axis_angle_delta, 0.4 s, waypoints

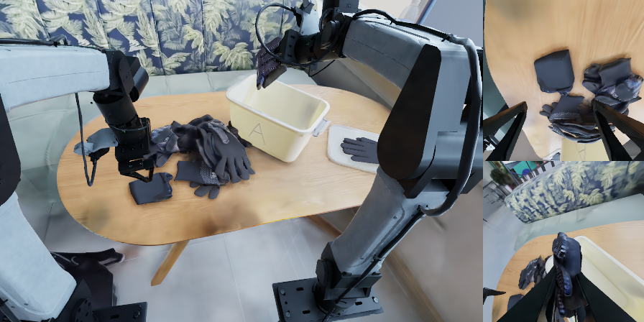R 493 -200 277, 78 37 -51, 21 -92 -34, 21. L 318 138 102, 5 -10 -99, 99 14 4, 98. Camera -92 5 544, 66 -16 -74, -15 -99 8

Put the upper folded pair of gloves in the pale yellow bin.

right position: 0.4 -1.4 -3.3; rotation: -0.67 0.17 0.72 23.5; gripper: 0.0
left position: -1.6 2.9 -4.7; rotation: 0.58 0.44 0.69 9.7; gripper: 9.8
